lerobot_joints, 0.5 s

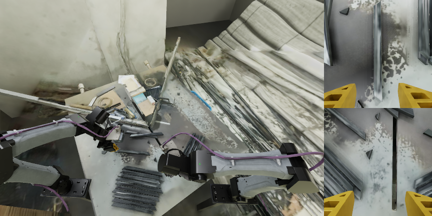R joints 85 81 60 -45 25 44, 98 -89 148, 46 32 -83, 58 -82 0, 50. L joints -34 81 48 -39 29 54, 192 174 95, -4 -56 -83, -100 6 1, 40. Camera -128 -54 804, 62 1 -78, 3 -100 1
{"right_j1.pos": 84.9, "right_j2.pos": 80.9, "right_j3.pos": 59.7, "right_j4.pos": -45.0, "right_j5.pos": 25.4, "right_j6.pos": 44.4, "right_grip.pos": 54, "left_j1.pos": -33.8, "left_j2.pos": 80.7, "left_j3.pos": 47.9, "left_j4.pos": -38.7, "left_j5.pos": 29.2, "left_j6.pos": 54.4, "left_grip.pos": 43}

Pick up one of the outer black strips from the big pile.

{"right_j1.pos": 85.0, "right_j2.pos": 81.0, "right_j3.pos": 59.9, "right_j4.pos": -45.2, "right_j5.pos": 25.7, "right_j6.pos": 44.6, "right_grip.pos": 53, "left_j1.pos": -33.9, "left_j2.pos": 84.3, "left_j3.pos": 42.3, "left_j4.pos": -29.7, "left_j5.pos": 29.2, "left_j6.pos": 54.3, "left_grip.pos": 37}
